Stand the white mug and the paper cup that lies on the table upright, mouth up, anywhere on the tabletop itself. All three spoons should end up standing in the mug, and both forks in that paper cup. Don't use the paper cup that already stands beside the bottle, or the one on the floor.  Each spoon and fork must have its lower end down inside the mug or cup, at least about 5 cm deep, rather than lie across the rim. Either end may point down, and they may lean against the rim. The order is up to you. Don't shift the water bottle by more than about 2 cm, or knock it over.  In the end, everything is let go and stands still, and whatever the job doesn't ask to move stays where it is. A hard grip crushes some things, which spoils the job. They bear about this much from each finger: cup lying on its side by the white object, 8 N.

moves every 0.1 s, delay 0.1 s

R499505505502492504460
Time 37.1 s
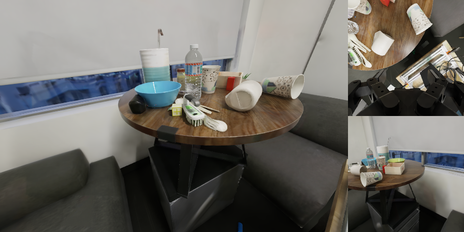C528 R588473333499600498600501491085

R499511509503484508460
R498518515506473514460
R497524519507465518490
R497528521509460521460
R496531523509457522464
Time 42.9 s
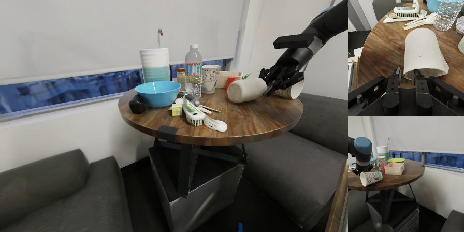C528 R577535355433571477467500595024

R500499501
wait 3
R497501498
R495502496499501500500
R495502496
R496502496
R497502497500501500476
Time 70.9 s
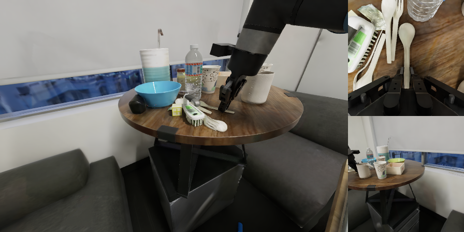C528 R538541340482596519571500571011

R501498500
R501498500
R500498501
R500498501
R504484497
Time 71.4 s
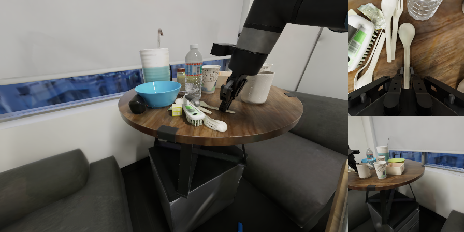C528 R538540339482597518571500571011

R507470493
R510461490
R512456488
R510466490
R507477493
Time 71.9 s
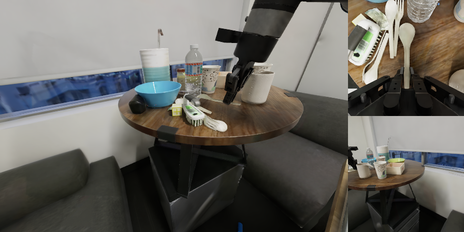C528 R540532338482597518571500571011

R504487496
R502494498
R501498499
hold
hold
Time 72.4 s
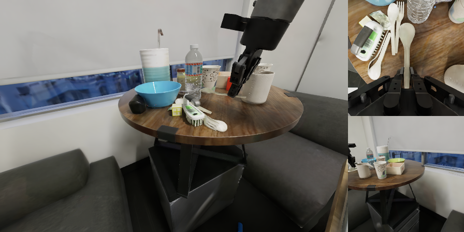C528 R542527336482597518571500571011

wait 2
R503488501494502497490
R506475501488505493490
R511455501478509488490
R515438501470513484490
R521429503465516481490
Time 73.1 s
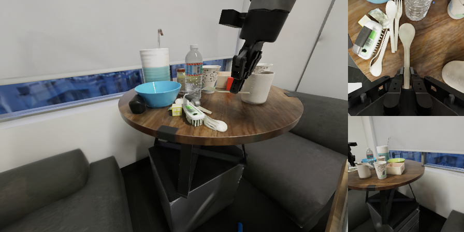C528 R543523336487599509573503568011

R527424505462517479490
R533427508460518478490
R538431512459518478490
R543437515458518477490
R546442519458518477490
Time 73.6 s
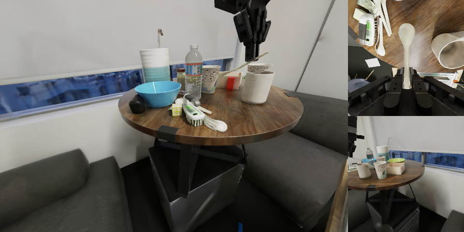C528 R552503338507595470585510551011

R547446521458518477490
R548449522459518478490
R544459522463517480490
R540469521466515482490
R533491520472512485490
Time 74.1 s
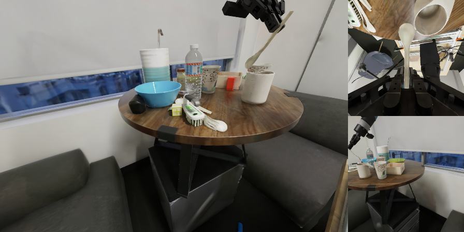C528 R566488343517571432595507531011

R528509519477510487490
R518531519484507491490
R510547519490504494490
R504558520494502496490
R500564520497501498490
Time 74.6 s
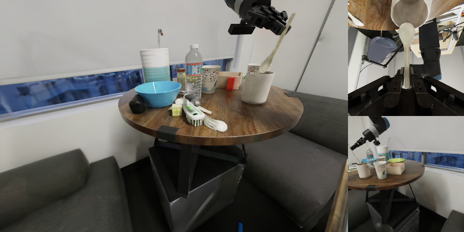C528 R573491349517552416598501520011

R499561518
R498557515
R499541511
R500528507
R500516504500500499519
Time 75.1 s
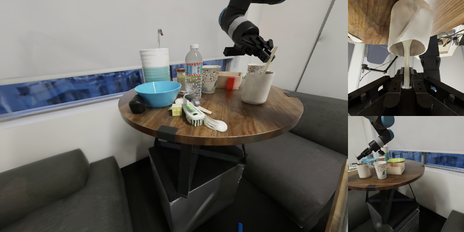C528 R573508354517550415598500519011

R501509502500500500519
R501505501500500500519
R501503500499500500519
R500502500499500500514
hold
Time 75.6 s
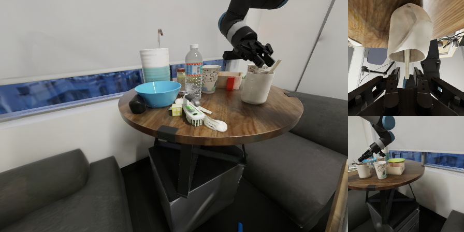C528 R573511355517550415598500519030

hold
hold
hold
hold
hold
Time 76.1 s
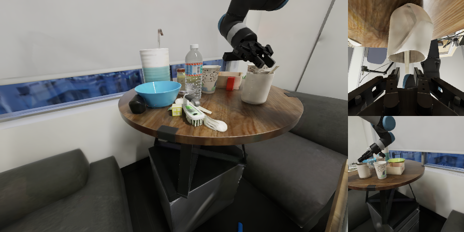C528 R573511354517549415598500519030

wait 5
R499488503
R499476506
R497467508502500500500
R495460508503499501500
R487465501508498503500
R481472493513497505500
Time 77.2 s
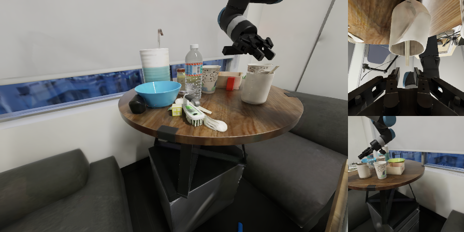C528 R572505356517550415598500520030

R468486479522494509500
R458498466530492512500
R450508456536491515500
R445514450540490516500
R442518447542489517500
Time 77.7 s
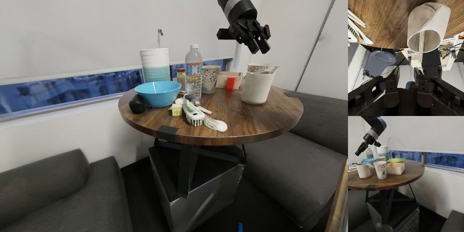C528 R562501350516571431596504526030

R441520445543489518500
R440523444543488518500
R440526444543488518500
R440534444543488518500
R440541444543489518500
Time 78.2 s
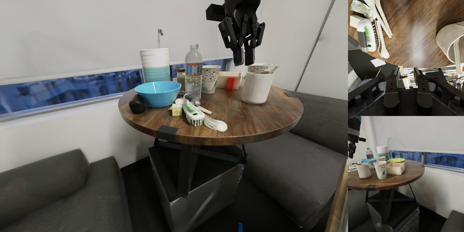C528 R544508335507595471591506540030

R445547447540490517500
R450549451537491516500
R459544459530492513500
R468539466524494511500
R479528476516496507500
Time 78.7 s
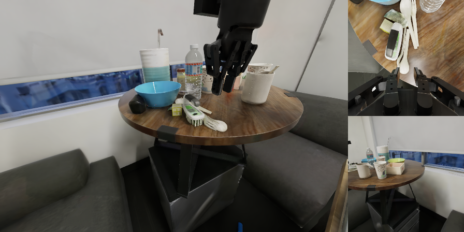C528 R526521321491599511586502552030

R489518484510498504500
R495511490505499502500
R499507494
R501505497
R502504498
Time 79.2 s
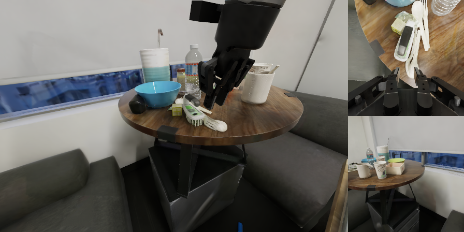C528 R522526316486597522584500554030

R502503498
R502502499
hold
hold
hold
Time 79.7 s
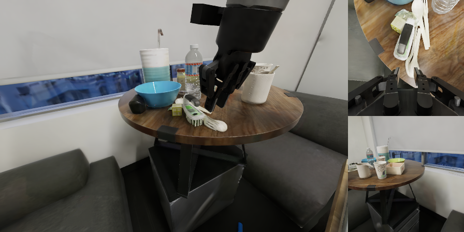C528 R522527316486597522584500554030

hold
R498509502
R496518504
R495523505
R495526506
R496523505
R497519504
R498514503
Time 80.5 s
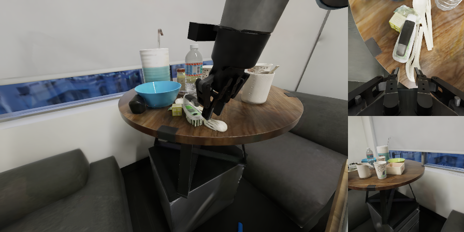C528 R521533317486597522584500554030

R498510503
R499506502
R499503502
R499502501500500500470
R500501501500500500470
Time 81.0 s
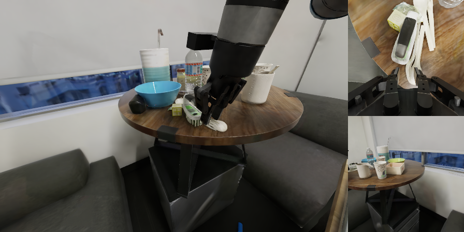C528 R521536317486597522584500554030

R500500501500500500470
hold
R499499501500500501481
R499499500500500501495
hold
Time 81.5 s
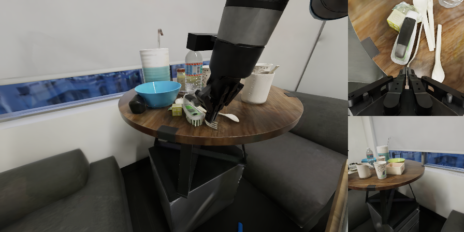C528 R521537318486597522584500554003

hold
hold
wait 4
R501490500
R501481499
R501468498
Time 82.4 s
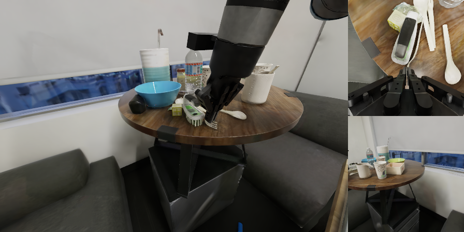C528 R521536317486597522584500554003

R501458497
R500456498
R500458498
R499469499
R499479499
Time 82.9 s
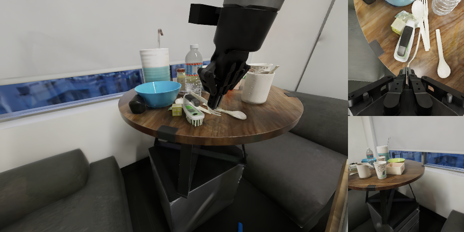C528 R522526317486597521584500554003

R498487500
R498492500
R498495500
R498496500
R498497500
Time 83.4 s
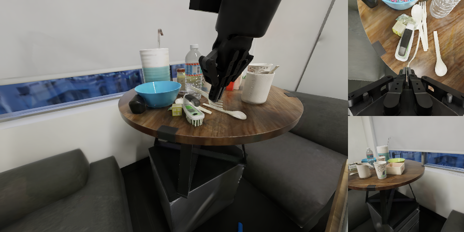C528 R522522316486597521584500554003

R498498501
hold
hold
hold
hold
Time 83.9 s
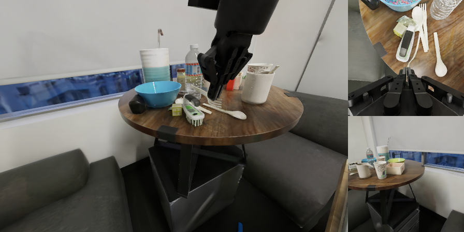C528 R521521316486597522584500554003

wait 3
R509491505495499497497
R516480511489499495497
R530461522478499492497
R541444531470499489497
R552433541464499487497
R559427547460499486497
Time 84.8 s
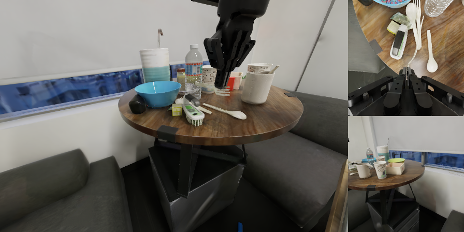C528 R527514321493599507584503555003

R565430555460499487497
R569434561462500488497
R572441567463500488497
R574447570465500489497
R577452571466500489497
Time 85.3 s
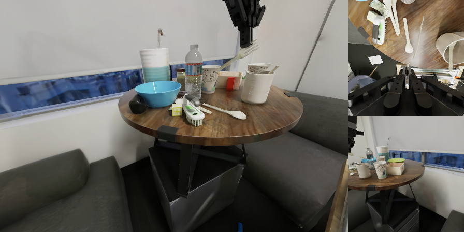C528 R546495338507594467584512552003

R579457571467499489497
R583461570467499489497
R586464569468499489497
R583470564470499490497
R579474559472500491497
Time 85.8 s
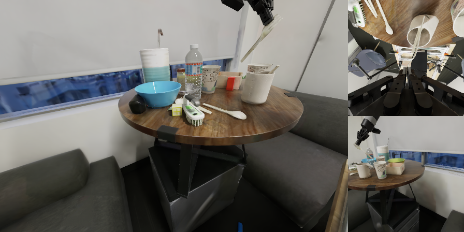C528 R570482360518576438586519548003

R566487551475500492497
R555498544477500493497
R539515537481500494497
R527528531485500495497
R515544526490500496497
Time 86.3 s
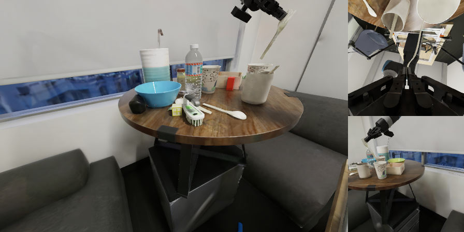C528 R589479375524556421588523542003

R506555523494500498498
R500564520496500499498
R497569519
R496565517
R496560514
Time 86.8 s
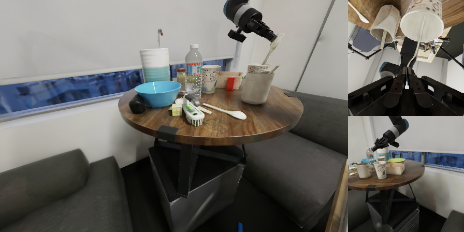C528 R591494382525551417588524541003

R497544510
R498530505
R498518502499500500528
R499510500499500500528
R499506499499500500528
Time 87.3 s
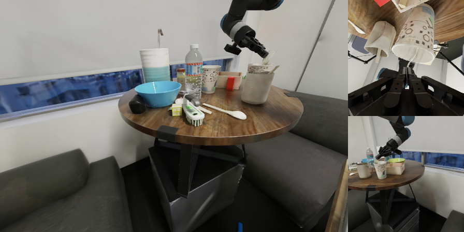C528 R591506385525550417588524541003

R499504499500500500528
R499503498500500500518
R499502499
hold
hold
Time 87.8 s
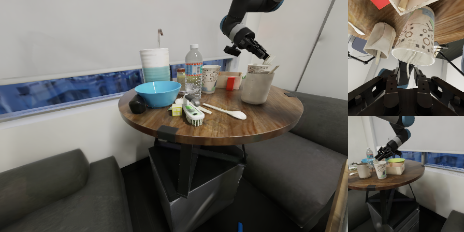C528 R590508385525550417588524541030

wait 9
R500486504
R498474507
R496465508501500501500
R494460508502500501500
R488467497508500504516
R482475486514499506516
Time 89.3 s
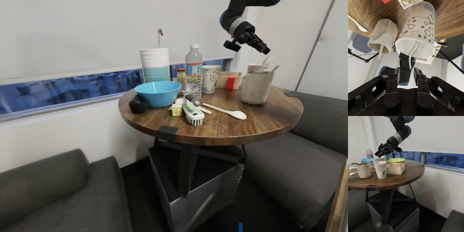C528 R589501386525551417588524541030

R472490467524499511516
R463503451532498515516
R456513437538498518506
R452519428542497520500
R449523423544497521500
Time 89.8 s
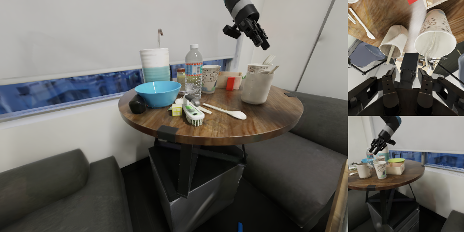C528 R581499377519572433585522548046

R448526421545497521500
R448531420546497522500
R448536420546497522500
R449546421545497522500
R451555423544497521500
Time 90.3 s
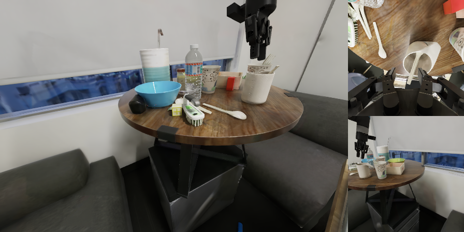C528 R564507354502597475579514559046

R455559430540498519500
R460561435536498518500
R468553446530498515500
R475545455524499512500
R485530469516499508500
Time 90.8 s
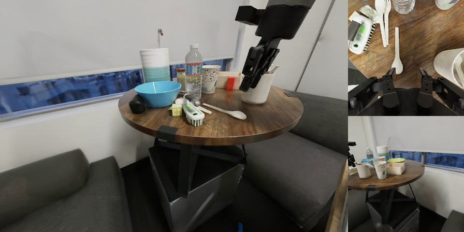C528 R550525335483597515576503565046

R492519480510499505500
R497511488505500502500
R499506494
R500504496
R501503498
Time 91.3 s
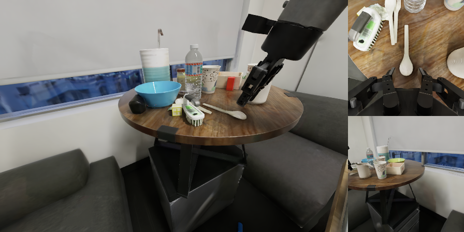C528 R547531329478594526576500565046

R501502498
hold
hold
hold
hold
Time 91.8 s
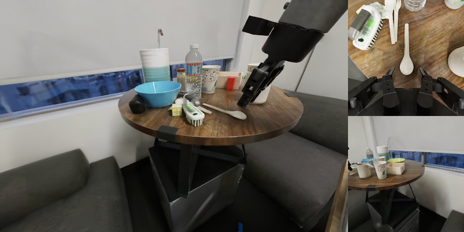C528 R547531328478594526576500565046

hold
R498509504
R496518506500499500500
R494523508
R493526509
R494522508
R495518507
R496512506
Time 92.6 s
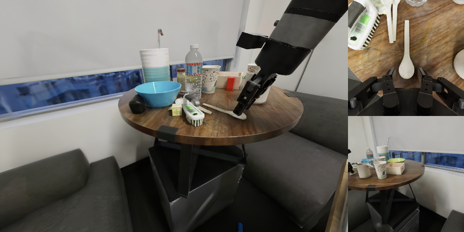C528 R546538330478594525575499566046

R496508505
R497504504
R497502504
R497500503500500501460
R498499503500500501460
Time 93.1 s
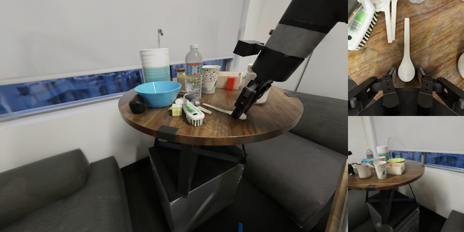C528 R546541330478594525575499566046

R498499503501500501460
R498498503
R500500500500500500465
R500500500500500500467
R500500500500500500467
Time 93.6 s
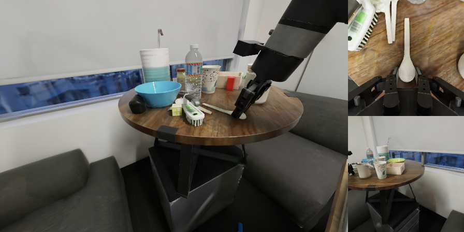C528 R546541330478594525575500566034

R500500500500500500467
R501491499
R502481497
R504468496
R504457495
R504456496
R504458496
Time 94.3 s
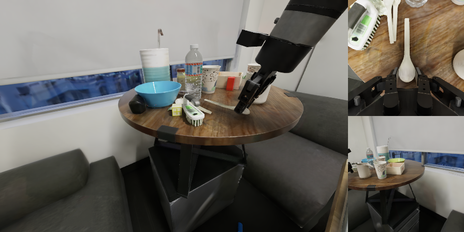C528 R546535329478594525575500566034

R502469498
R501479499
R500487500
R500492501
R500495501
